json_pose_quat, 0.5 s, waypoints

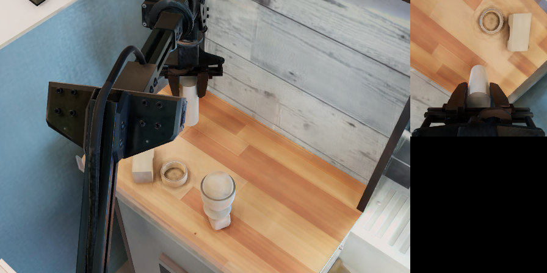R 386 228 109, 0 1 -100, -65 76 0, 28. Camera 4 -131 659, 47 40 -79, 65 -76 0
{"arm": {"position": [0.386, 0.228, 0.109], "rotation": [0.002, -0.345, 0.939, 0.002], "gripper": 0.028}}

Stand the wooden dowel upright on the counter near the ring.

{"arm": {"position": [0.397, 0.212, 0.077], "rotation": [-0.008, -0.350, 0.937, 0.001], "gripper": 0.000}}
